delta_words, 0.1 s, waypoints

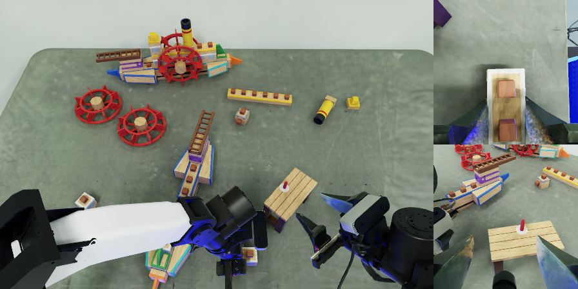R 176 543 238, -54 44 71, 80 0 60, 59. L 50 698 194, 37 93 -1, -1 0 -100, 31. Camera 715, 0 82 57, 100 0 0

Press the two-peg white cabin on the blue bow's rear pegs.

R near 1 tipright 1 open 1 L right 2 up 1 tipaway 0 close 31
